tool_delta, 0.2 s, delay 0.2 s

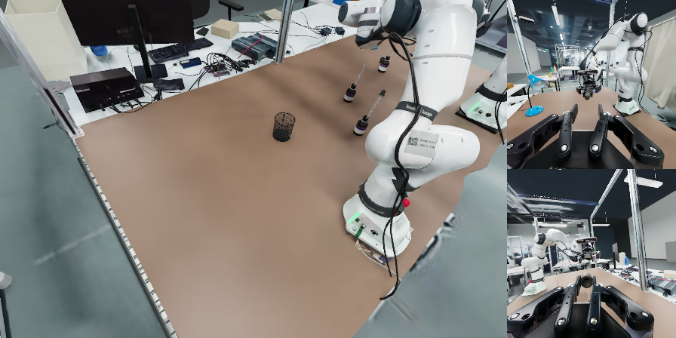R 832 419 1290, -93 -9 -36, -37 10 92, 27. L 699 386 1229, 92 17 35, 35 -1 -93, 47. Camera 755, 6 76 65, 100 -8 0

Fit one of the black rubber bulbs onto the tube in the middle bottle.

R510493538499508490473 L499498503500500500499
